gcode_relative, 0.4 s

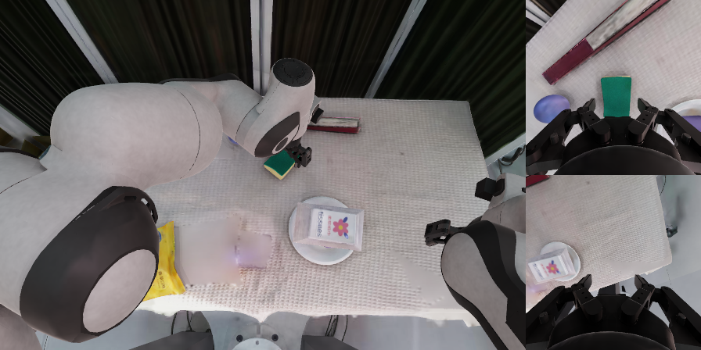R 299 -391 191, 0 0 -100, -35 -94 0, 85. L 557 -71 47, -1 0 -100, -59 -81 1, 85. Camera 193 -32 831, 36 2 -93, 3 -100 -1

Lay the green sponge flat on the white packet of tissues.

T1 G91 G1 X0.0 Y0.0 Z0.0 A0.0 B0.0 C0.0 S84.8
T2 G91 G1 X-0.5 Y0.3 Z-18.5 A0.0 B0.0 C0.0 S81.0
